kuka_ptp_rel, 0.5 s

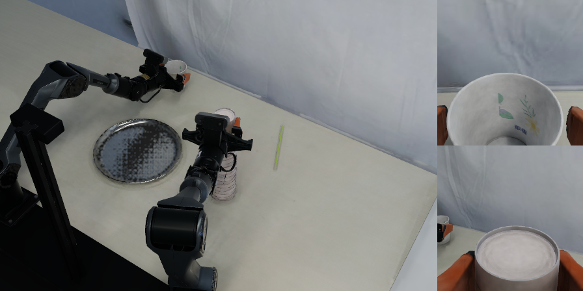R joints 17 68 -27 11 -30 -9, 344 -159 267, 94 31 -14, 32 -95 0, 57. L joints -11 143 -92 -12 -27 11, 635 203 66, 95 -7 -31, -7 -100 1, 88. Camera -496 -666 1215, 59 36 -72, 53 -85 0

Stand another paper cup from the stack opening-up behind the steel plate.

R: PTP_REL {A1 -0.08, A2 -1.09, A3 -1.46, A4 0.97, A5 2.71, A6 -1.52}
R: GRIP(49.9)
L: PTP_REL {A1 -0.05, A2 -1.25, A3 2.23, A4 0.33, A5 -1.05, A6 -0.37}
